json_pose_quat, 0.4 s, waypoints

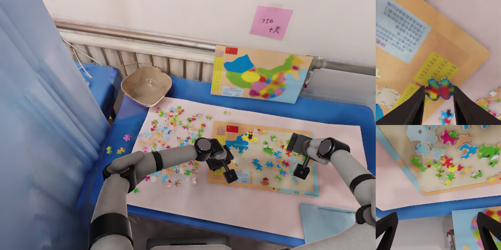R 402 -449 157, 39 -20 -90, 45 89 0, 89. L 391 -128 39, -3 -2 -100, -41 91 0, 32. Camera -3 6 1101, 49 -2 -87, -4 -100 0
{"right": {"position": [0.402, -0.449, 0.157], "rotation": [0.216, 0.227, 0.948, -0.052], "gripper": 0.089}, "left": {"position": [0.391, -0.128, 0.039], "rotation": [0.016, 0.209, -0.978, 0.005], "gripper": 0.032}}

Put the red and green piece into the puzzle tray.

{"right": {"gripper": 0.090}, "left": {"position": [0.383, -0.162, 0.046], "rotation": [0.002, 0.168, -0.986, 0.003], "gripper": 0.028}}
